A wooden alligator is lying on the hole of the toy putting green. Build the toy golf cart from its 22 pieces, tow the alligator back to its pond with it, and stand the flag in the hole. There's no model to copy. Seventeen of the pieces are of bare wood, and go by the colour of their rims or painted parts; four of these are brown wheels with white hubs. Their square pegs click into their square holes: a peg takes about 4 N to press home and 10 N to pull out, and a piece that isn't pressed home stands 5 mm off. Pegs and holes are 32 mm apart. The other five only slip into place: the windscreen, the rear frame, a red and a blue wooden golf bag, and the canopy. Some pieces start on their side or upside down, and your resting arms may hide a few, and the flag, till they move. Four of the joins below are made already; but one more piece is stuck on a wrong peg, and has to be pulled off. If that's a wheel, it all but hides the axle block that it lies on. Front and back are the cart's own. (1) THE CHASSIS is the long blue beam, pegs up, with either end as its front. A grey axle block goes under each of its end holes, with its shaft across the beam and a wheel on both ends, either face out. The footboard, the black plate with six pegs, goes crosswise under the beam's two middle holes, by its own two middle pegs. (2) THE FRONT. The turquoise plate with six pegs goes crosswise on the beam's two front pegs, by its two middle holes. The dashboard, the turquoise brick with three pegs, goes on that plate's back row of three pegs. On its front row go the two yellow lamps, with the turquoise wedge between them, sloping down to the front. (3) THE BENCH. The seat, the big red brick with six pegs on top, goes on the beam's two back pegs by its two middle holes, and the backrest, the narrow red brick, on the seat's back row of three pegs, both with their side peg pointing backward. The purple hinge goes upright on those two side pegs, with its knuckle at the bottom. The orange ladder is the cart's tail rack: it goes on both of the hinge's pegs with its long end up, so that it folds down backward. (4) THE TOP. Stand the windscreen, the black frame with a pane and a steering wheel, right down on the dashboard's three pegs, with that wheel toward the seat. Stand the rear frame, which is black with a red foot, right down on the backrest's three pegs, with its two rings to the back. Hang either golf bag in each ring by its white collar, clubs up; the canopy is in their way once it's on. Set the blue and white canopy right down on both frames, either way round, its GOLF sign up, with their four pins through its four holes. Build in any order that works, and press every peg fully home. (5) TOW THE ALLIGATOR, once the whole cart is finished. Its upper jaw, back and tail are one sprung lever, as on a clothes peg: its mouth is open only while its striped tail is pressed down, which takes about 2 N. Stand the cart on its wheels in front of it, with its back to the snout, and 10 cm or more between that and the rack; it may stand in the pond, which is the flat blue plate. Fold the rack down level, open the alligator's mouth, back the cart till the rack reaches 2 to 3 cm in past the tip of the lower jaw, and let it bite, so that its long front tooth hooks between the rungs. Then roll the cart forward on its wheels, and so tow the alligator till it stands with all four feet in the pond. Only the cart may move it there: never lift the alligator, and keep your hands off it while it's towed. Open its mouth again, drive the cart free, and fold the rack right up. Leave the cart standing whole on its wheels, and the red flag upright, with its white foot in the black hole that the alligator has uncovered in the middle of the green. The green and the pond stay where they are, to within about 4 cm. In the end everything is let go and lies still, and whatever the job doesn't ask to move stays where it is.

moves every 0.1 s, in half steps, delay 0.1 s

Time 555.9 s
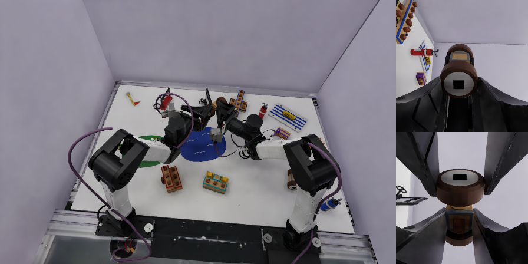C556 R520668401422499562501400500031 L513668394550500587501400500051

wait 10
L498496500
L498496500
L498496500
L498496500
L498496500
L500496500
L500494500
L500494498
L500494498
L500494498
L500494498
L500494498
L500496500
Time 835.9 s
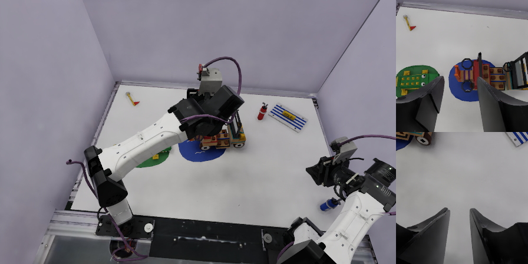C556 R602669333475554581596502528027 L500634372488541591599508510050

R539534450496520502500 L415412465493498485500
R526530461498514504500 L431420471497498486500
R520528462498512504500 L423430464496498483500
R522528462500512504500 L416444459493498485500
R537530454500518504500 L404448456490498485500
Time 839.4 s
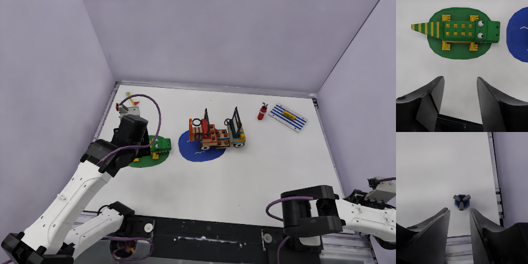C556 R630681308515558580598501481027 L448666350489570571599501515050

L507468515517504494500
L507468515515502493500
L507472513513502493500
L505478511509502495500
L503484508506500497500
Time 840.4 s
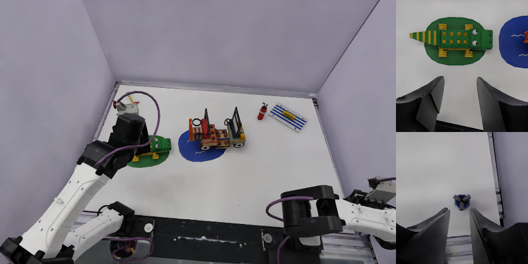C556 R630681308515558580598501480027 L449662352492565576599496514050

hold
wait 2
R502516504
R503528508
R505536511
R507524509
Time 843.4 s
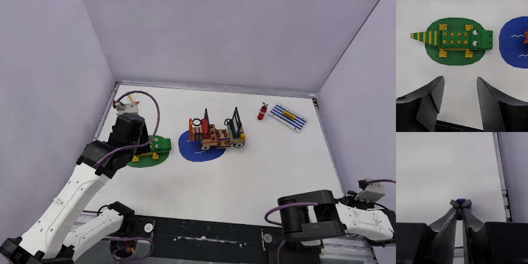C556 R631691311516558580598502480007 L448662352491565575599497514050

R505408545500496496494
R497402586502492496493
R472414614502492504493
R472416618501498506493
R479424600499506508493
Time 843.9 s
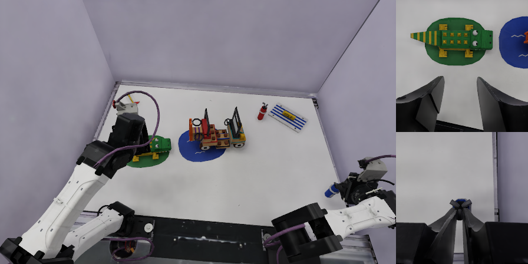C556 R627676326508560580600495494007 L448662352491565575599497514050

R485432587499510506493
R486444575499514506493
R495462552499514506493
R490460553502512504493
R488454559502510504493
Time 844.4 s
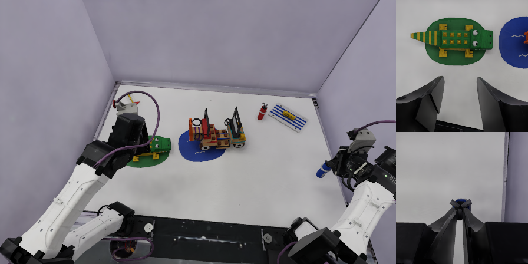C556 R622668339505563577600498495007 L448662352491565575599497514050

R474446574502504502493
R482452560
R482456556504506500493
R478458558502508500493
R464450573502504500493
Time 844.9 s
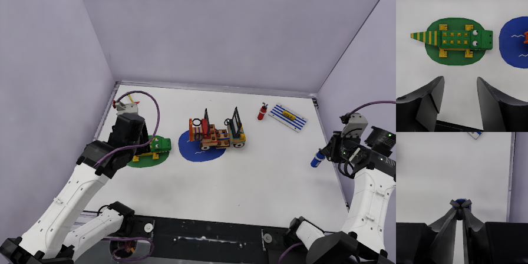C556 R615662350502566575600499498007 L448662352491565575599497514050

R474458558
R476460554504508502493
R470462553502508502493
R455454568
R464464553
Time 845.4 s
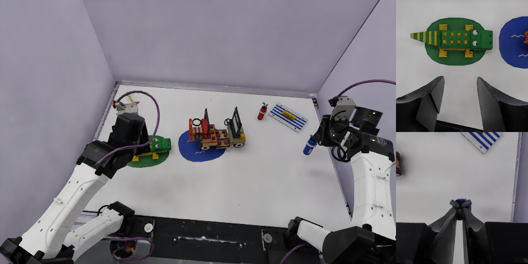C556 R606656362500566575600498502007 L448662352491565575599497514050

R467468547502508502493
R465468547502508502493
R449460561502506500493
R461466548504506502493
R463470544504508500493
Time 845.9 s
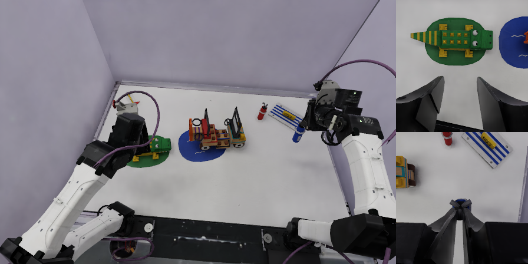C556 R596651373498567574600497505007 L448662352491565575599497514050

R461472544504510500493
R446464557506508501493
R457470548506506501493
R459472544506508503493
R459472544506510501493
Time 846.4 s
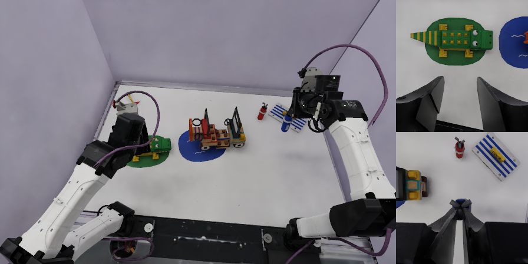C556 R587648381499567574600496505007 L448662352491565575599497514050

R442466554508508501493
R453472543508508501493
R455476542510510501493
R453474541510510501493
R438468552512510501493
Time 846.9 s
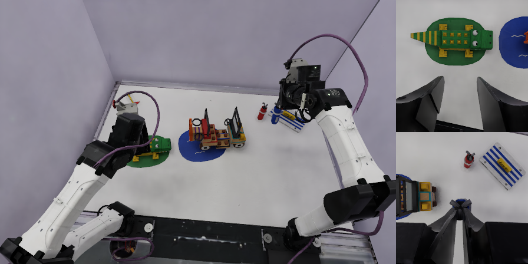C556 R576645389500565576600495505007 L448662352491565575599497514050

R451472543512508503493
R452478539512510503493
R452478539512510505493
R435468549515510506493
R445474541514508505493
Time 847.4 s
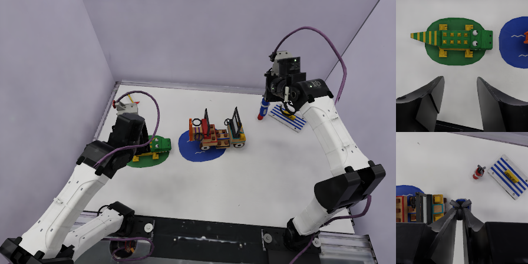C556 R563642397499562579600495505007 L448662352491565575599497514050

R448478537514508505493
R446478537515510506493
R431470545519508508493
R442474538517508508493
R440476538519506510493
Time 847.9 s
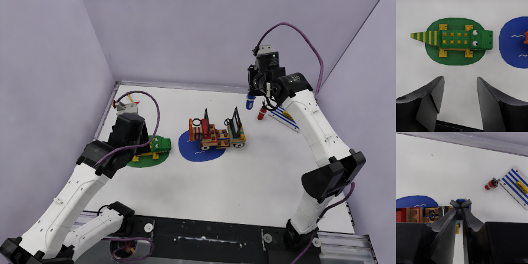C556 R550642402498559581600495506007 L448662352491565575599497514050

R440472540521508512493
R425466546525508515493
R438466540523506514493
R434472537521506514493
R434474535520508516494
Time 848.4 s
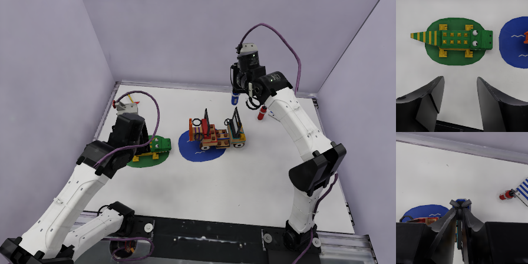C556 R538643407495555583600498507007 L448662352491565575599497514050

R419470542522508518493
R432474531518506516494
R431480527516506516493
R431482523516506518493
R419480524518506520493
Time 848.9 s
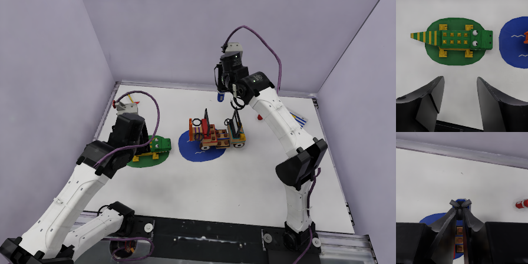C556 R524643411492550586600502508007 L448662352491565575599497514050

R436482519516504518494
R433490509512504515493
R434494501510506515493
R422496498510506517493
R433508471501506510493
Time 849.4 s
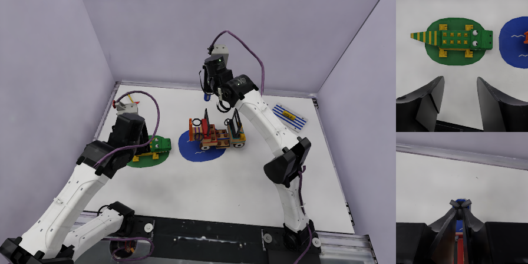C556 R512645411488547587599507509007 L448662352491565575599497514050

R453518451494506503493
R478518441488508497493
R493512449490510497494
R507514456490512495493
R510512465494510497493
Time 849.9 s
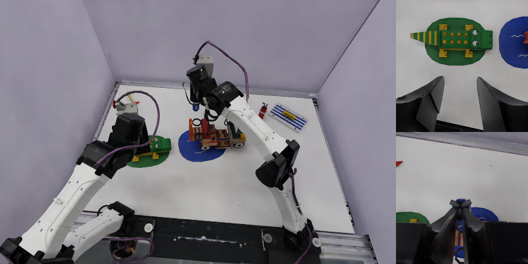C556 R501651402488553584599506511007 L448662352491565575599497514050

R513512471496510498494
R513504473498508500494
R510478479504508504493
R510466479505508507493
R510474479504508504493
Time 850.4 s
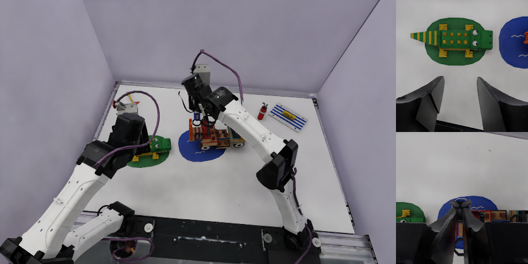C556 R501658398491558581600502509007 L448662352491565575599497514050

R510480479504506502494
R510480479504506502493
R510478481504506502494
R507478487504506504494
R509478491504506504493
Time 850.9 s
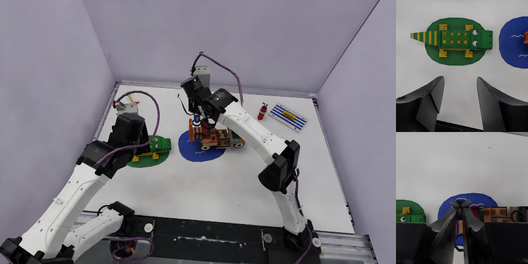C556 R501659396492559580600502508007 L448662352491565575599497514050

R509478491504506504493
R511478493504506504494
R509478493504506504493
R509476493504504502494
R509474495506504503494
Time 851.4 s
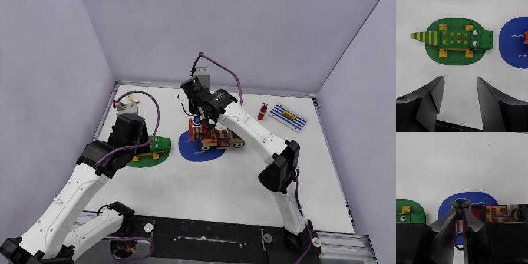C556 R502659395493559580600502507007 L448662352491565575599497514050

R506478497
R504488500
hold
R495506506
R496508504
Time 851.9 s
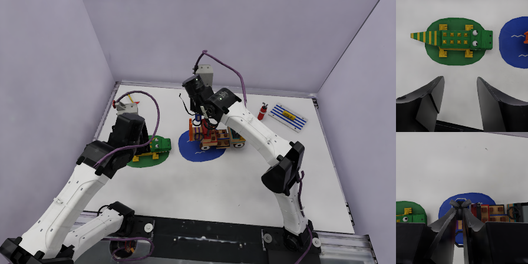C556 R503655394494557582600503506007 L448662352491565575599497514050

R496508504
R496508504
R496508504
R496508504
R496508504
R496508504
R498508502
R498508502
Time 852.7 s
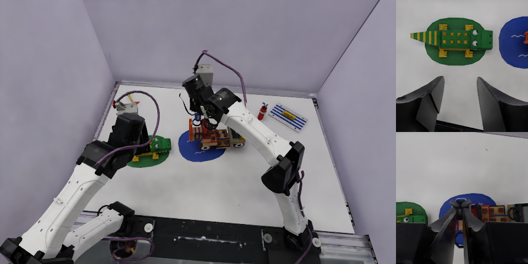C556 R503655395493557582600503506007 L448662352491565575599497514050

R496516504496500498493
R496524504
R496524504
R498520504496500498493
R498520504
R498522504496500498493
R498526504
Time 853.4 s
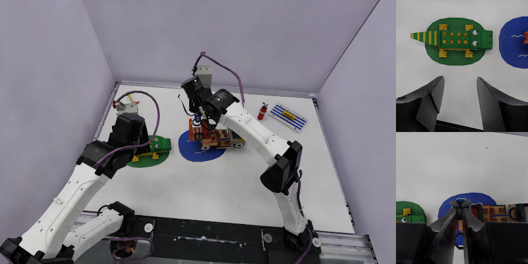C556 R502658395494558581600502506007 L448662352491565575599497514050

R498526504494500495493
R498522504
R498516504
R500510502
hold
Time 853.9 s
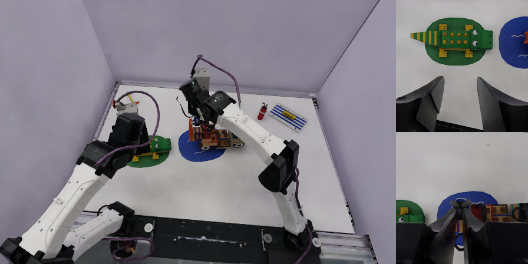C556 R501662395495560580600501506007 L448662352491565575599497514050

R504494502
R504492500
R504494500
R506500501
R504502500
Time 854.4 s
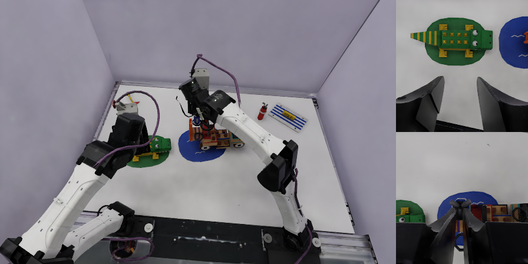C556 R501661396495559580600501506007 L448662352491565575599497514050

R504504500
R504504500
R502504502
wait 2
R504508496504500504493
R507516493507500509493
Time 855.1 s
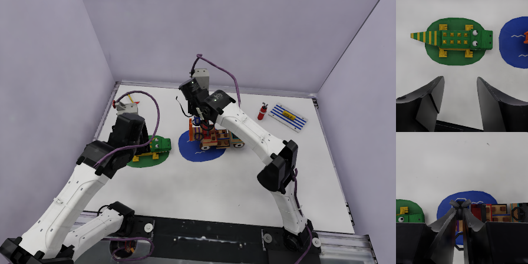C556 R501661395495560580600500506007 L448662352491565575599497514050

R507530493507500509493
R502508496511500511493
R496482500513500513493
R496476502513500513493
R496474502513500513493
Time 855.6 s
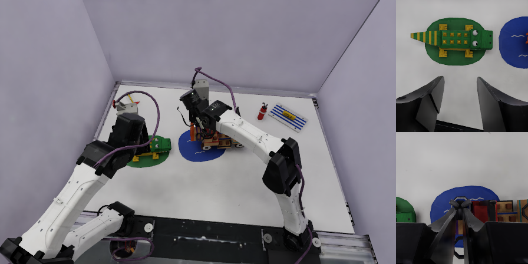C556 R503674395497561579600499505007 L448662352491565575599497514050

R498474502511500513493
R498478500509500511493
R498480500509500509493
R496484500507500509493
R498490500507500509493
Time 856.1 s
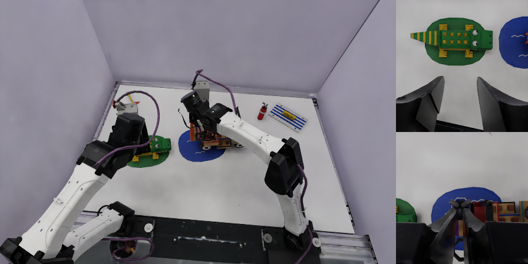C556 R503674395495560580600501505007 L448662352491565575599497514050

R498492502507500509493
R498492502505500509493
R496492500505500507493
R496492500505500507493
R496492500505500507493
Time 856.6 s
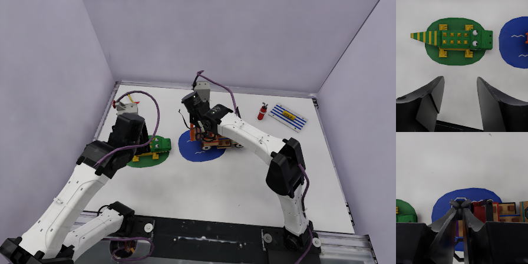C556 R503674395495559581600501505007 L448662352491565575599497514050

R498492502505500507493
R496492502503500506493
R496492502
R496494502
R496494502
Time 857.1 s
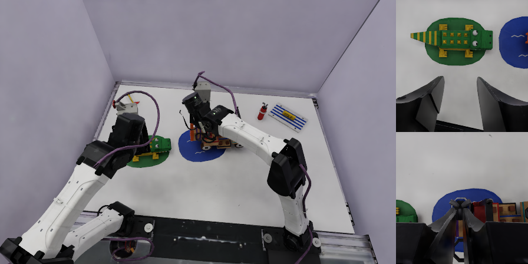C556 R503674394495558581600502505007 L448662352491565575599497514050

R496494502
R496494502
R496494502
R496494500
R496494500
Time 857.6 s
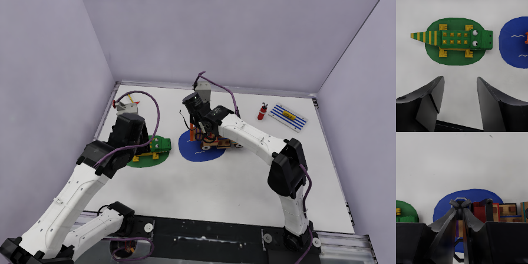C556 R502674395494557582600504505007 L448662352491565575599497514050

R498496500
R502496500
R504496500
R502496500
R502496500
R502496500
R502496500
R502496500
R502496500
R502496500
R500500500500500500514
R500502500500500500511
